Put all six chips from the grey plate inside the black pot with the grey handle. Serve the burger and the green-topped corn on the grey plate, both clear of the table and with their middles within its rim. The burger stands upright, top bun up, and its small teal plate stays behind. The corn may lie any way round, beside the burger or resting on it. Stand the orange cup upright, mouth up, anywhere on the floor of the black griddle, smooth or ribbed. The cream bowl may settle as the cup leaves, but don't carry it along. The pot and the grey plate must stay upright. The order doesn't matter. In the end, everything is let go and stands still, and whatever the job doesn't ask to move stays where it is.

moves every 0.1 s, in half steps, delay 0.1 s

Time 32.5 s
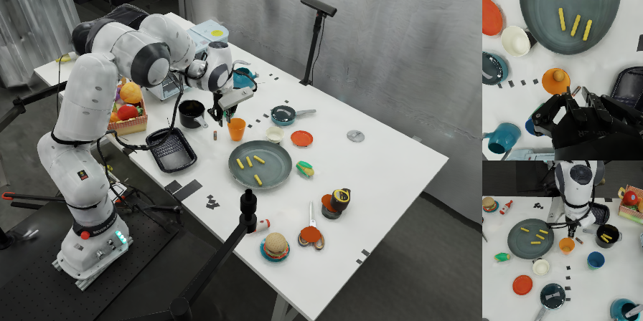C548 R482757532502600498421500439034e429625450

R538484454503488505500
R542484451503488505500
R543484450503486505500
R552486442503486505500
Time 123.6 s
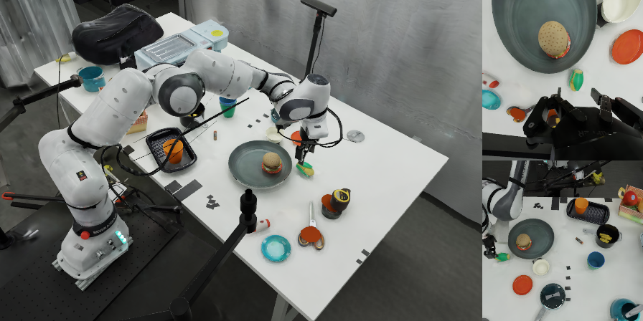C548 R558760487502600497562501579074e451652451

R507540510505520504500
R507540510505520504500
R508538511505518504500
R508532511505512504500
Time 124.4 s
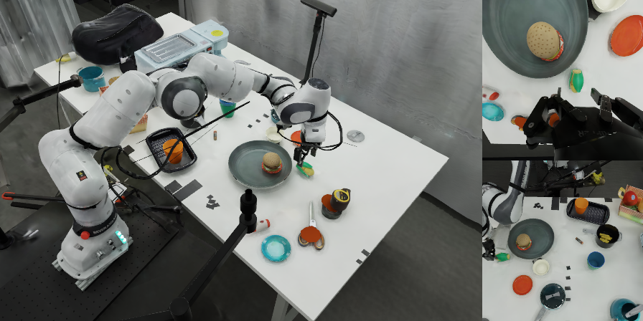C548 R558764487501600497571501571074e452655452

R502522510505500504500
R503520508
R503514505
R502506503
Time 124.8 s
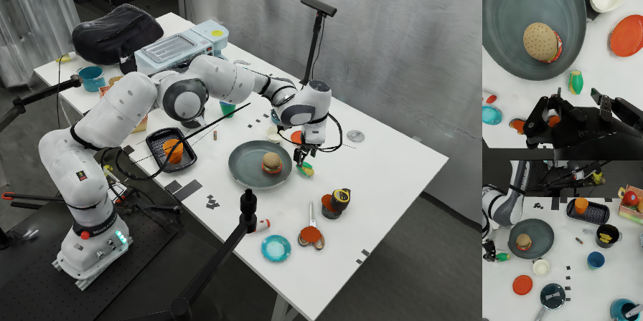C548 R559766488500600499572501570074e453657452

hold
R500496503
R498496501
R496498501
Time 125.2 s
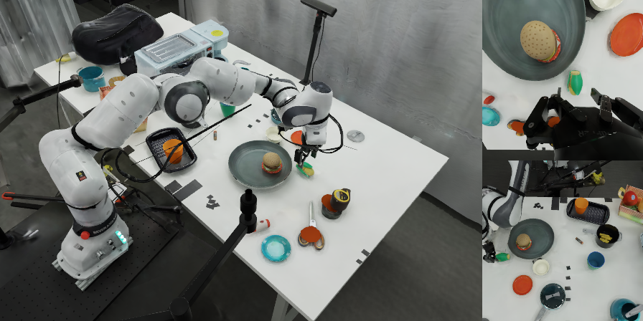C548 R559767488500600499572500570074e453659452

R496498501
R496500501
R496500501
R497498500
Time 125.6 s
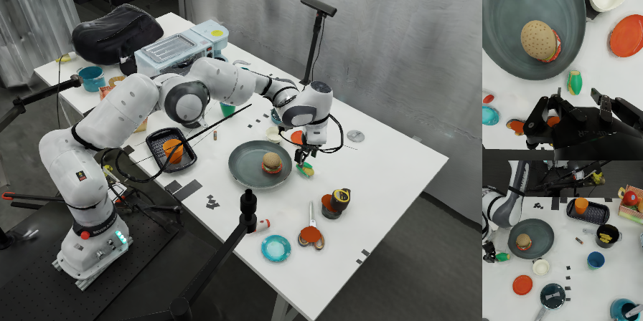C548 R559767488500600499571500571074e453659452

R496498498
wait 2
R497498500
R501524504500498500500
R506550508500496500500
R506572508500494500500
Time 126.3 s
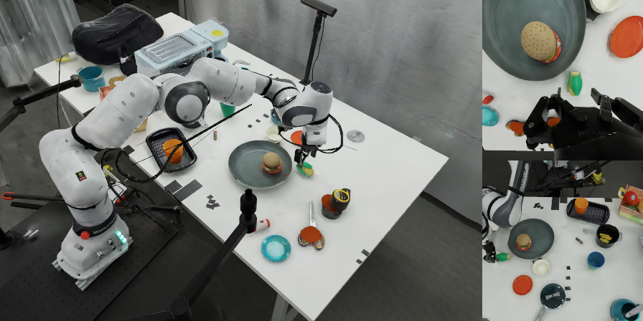C548 R559767489499600500571501571074e454659451

R512588506499492498500
R514566502499494496500
R514540502498496494500
R517516503500498493500
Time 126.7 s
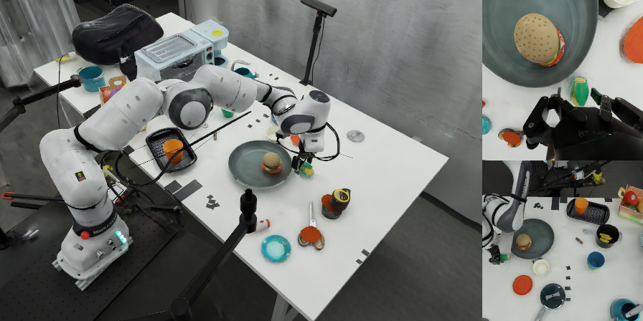C548 R557778488497600500569502573074e455664452

R516502506500498493500
R516500506500498493460
R515502504501500494460
R513502505499500496460
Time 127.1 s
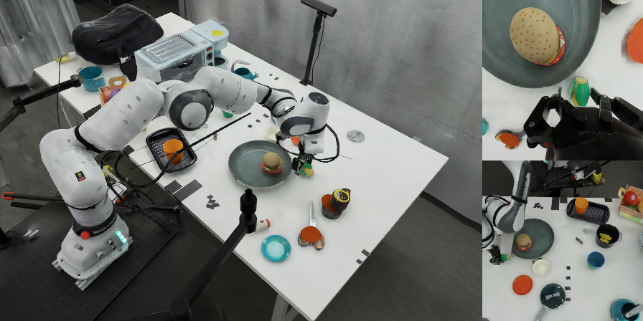C548 R557778489498600500568502573061e455664452

R513502505499500496460
R512502504499500496460
R511504502499500496460
R507506500499500498460
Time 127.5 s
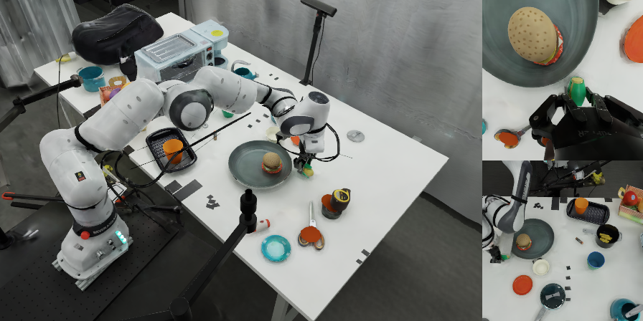C548 R558777489499600500568500573046e455664452

R504506499499500498460
R503506500
R502504499
R500504497
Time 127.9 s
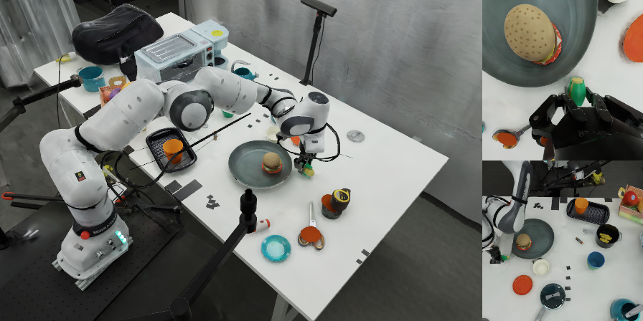C548 R559777490500600500568500573046e455664452

R500504497
R500466497
R499426498
R486382498
R467346499
R420340497
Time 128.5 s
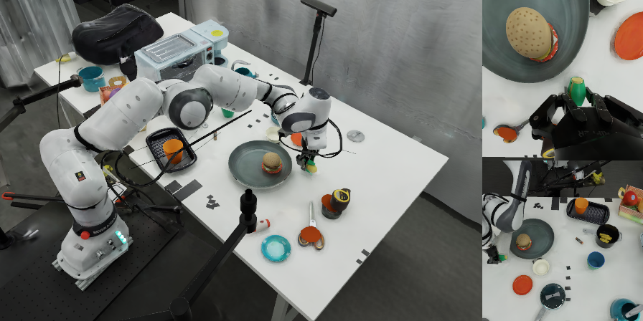C548 R562768491503600501567497574046e453660452

R414380492496502508490
R381398490497502510490
R368436485497504510490
R356458483496504508490
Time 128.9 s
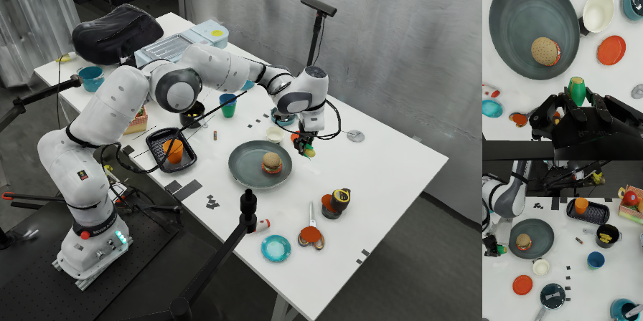C548 R555754493503600501566497575046e448647452

R355470484496504505490
R381478483498504504490
R381480483498506504490
R383480482
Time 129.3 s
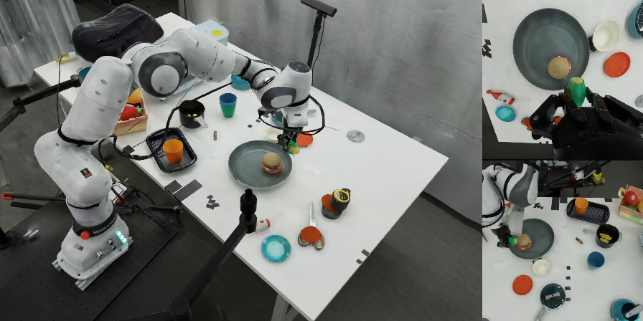C548 R539751494500600500566500575046e439635453

R376480484
R392480485
R389478487
R386478487
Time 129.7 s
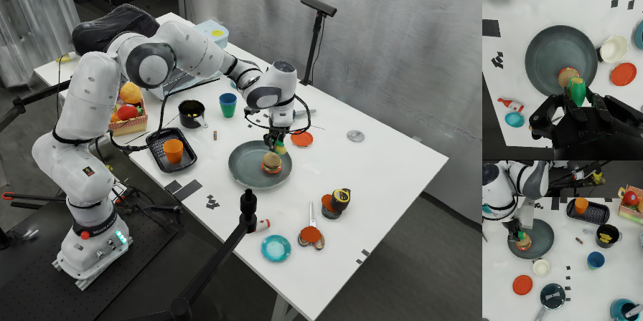C548 R528752495500600500567500574046e433629452

R377478488
R393478487
R400500487
R408524484
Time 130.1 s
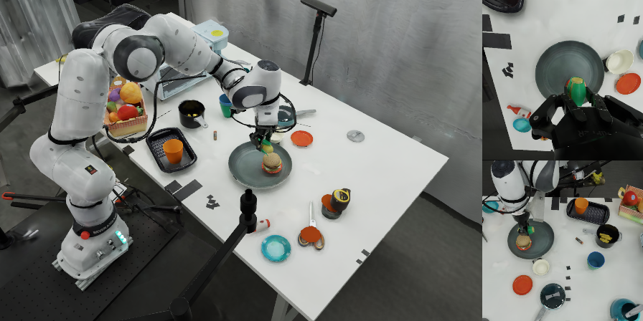C548 R515752496500600500567501574046e427623451

R411544484
R425562487
R439566494
R458564495
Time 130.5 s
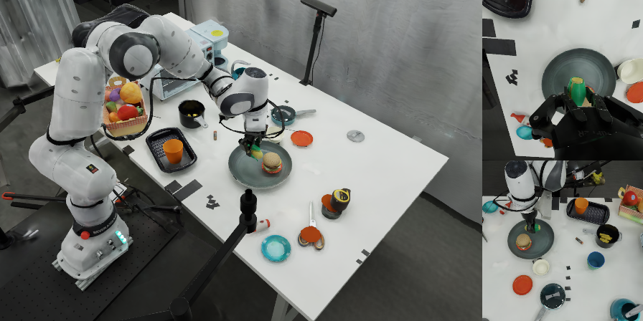C548 R507759494500600499567501574046e425622451

R471558496
R477546499
R482536498
R484528499
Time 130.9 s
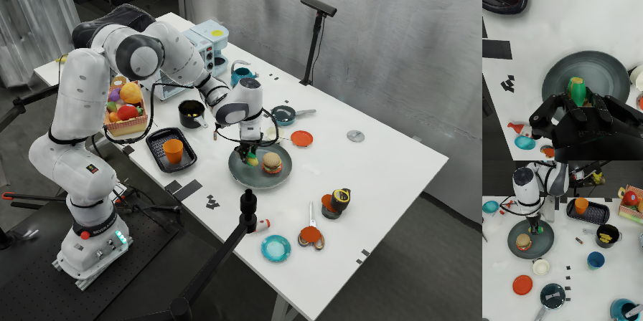C548 R504768494500600498568501574046e426625454

R487522499
R488518501
R490516502
R490514502
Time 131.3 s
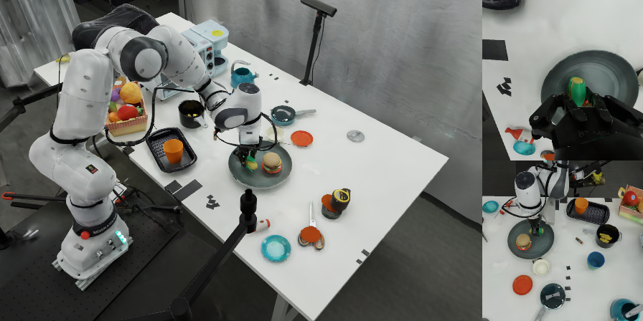C548 R503773493501600498568501573046e427628456

R491514504
R491512504
R493506505
R493502505
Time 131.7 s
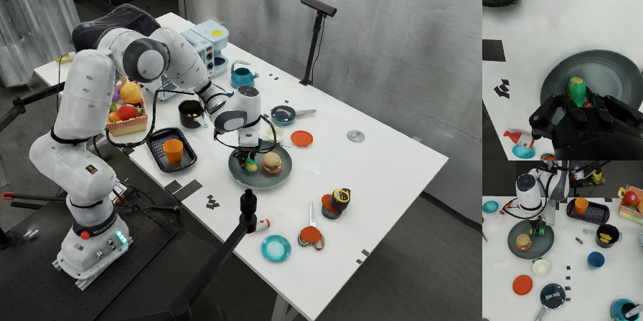C548 R503775493501600498569501573046e428629456

R491500504
R491500504
R491500504
R490500502
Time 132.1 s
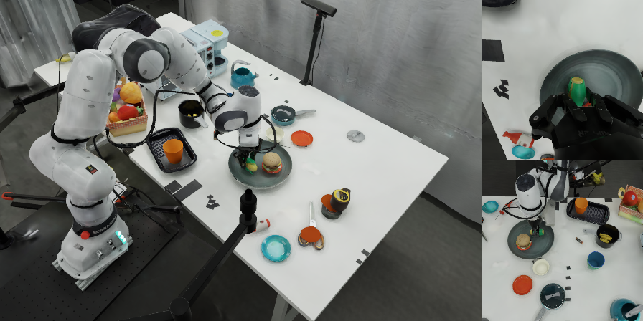C548 R503775494500600498569501573046e428629456

R491500501
R490500500
R490500500
R490500500
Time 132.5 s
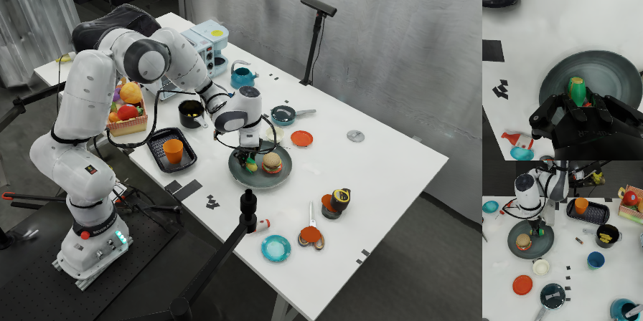C548 R503775494500600500568500573046e429629456

R492500499
R493500497
R492500496
R494500495
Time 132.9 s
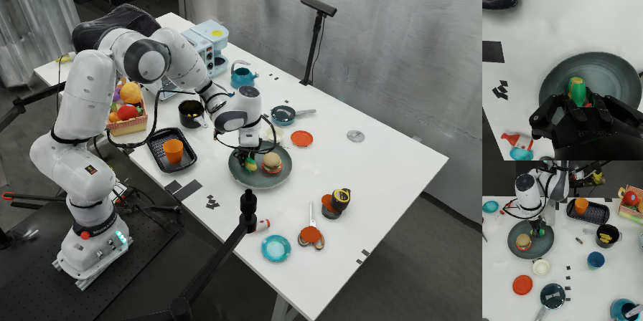C548 R503775494500600500568500573046e429629456

R494500495
R494500495500500500520
R494500495500500500520
R497500495500500500520
R503498498499500498513
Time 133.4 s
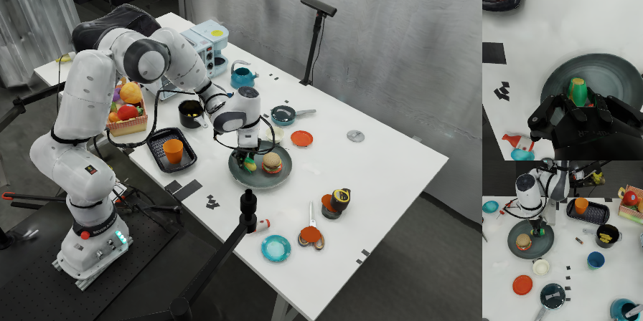C548 R501776494499600500568501573057e428629456

R514490502
R515488504
R513490505
R512490504
